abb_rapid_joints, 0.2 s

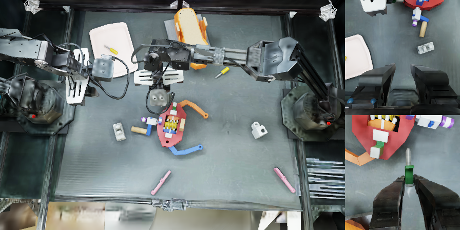R joints -10 42 -36 12 87 -103, 45 62 75, -21 -3 -98, -6 100 -2, 11. L joints -2 -38 38 1 69 -3, 3 241 199, 0 -32 -95, -100 0 0, 24. Camera -284 22 937, 28 0 -96, 2 -100 1
T_ROB_R: MoveAbsJ [-9.6,41.5,-35.9,11.8,86.9,-103.0], vmax, fine, tool0;
T_ROB_R: g_MoveTo 11.1;
T_ROB_L: MoveAbsJ [-1.7,-38.0,38.3,1.4,69.2,-2.5], vmax, fine, tool0;
T_ROB_L: g_MoveTo 23.7;

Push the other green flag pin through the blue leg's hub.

T_ROB_R: MoveAbsJ [-2.6,34.7,-30.7,0.7,83.7,-98.1], vmax, fine, tool0;
T_ROB_R: g_MoveTo 0.0;
T_ROB_L: g_MoveTo 24.2;
